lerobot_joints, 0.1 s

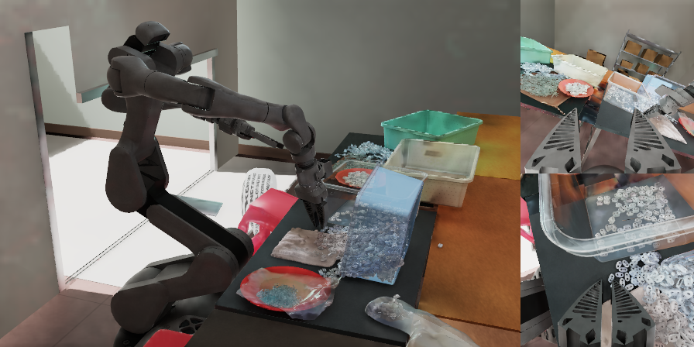R joints 19 -26 -108 -74 67 -48 27, 599 -35 22, 14 29 -95, 91 -41 1, 19. L joints 141 -17 -9 -167 -18 31 -12, 359 247 179, 94 -3 -35, 10 -94 33, 119. Camera 1012 -1729 827, -32 88 -34, 94 34 0
{"right_j1.pos": 19.3, "right_j2.pos": -26.3, "right_j3.pos": -108.5, "right_j4.pos": -74.2, "right_j5.pos": 66.9, "right_j6.pos": -48.4, "right_j7.pos": 27.3, "right_grip.pos": 16, "left_j1.pos": 140.6, "left_j2.pos": -17.2, "left_j3.pos": -9.1, "left_j4.pos": -166.9, "left_j5.pos": -17.8, "left_j6.pos": 30.8, "left_j7.pos": -12.1, "left_grip.pos": 99}

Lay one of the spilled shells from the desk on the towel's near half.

{"right_j1.pos": 19.7, "right_j2.pos": -26.9, "right_j3.pos": -108.4, "right_j4.pos": -75.1, "right_j5.pos": 67.6, "right_j6.pos": -49.7, "right_j7.pos": 27.1, "right_grip.pos": 17, "left_j1.pos": 140.6, "left_j2.pos": -17.2, "left_j3.pos": -9.1, "left_j4.pos": -166.9, "left_j5.pos": -17.8, "left_j6.pos": 30.8, "left_j7.pos": -12.1, "left_grip.pos": 99}
